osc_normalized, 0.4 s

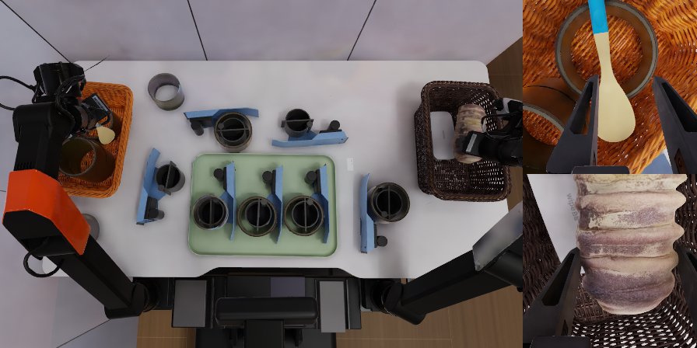R 371 -496 96, 36 -9 -93, -24 -97 0, 63. L 432 416 121, 37 26 -89, 61 -79 2, 38. Camera 145 4 847, 20 1 -98, 1 -100 -1

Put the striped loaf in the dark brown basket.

[0.000, 0.002, -0.075, 0.000, 0.000, 0.000, 0.51, 0.033, 0.062, -0.004, -0.001, 0.027, 0.092, 0.32]
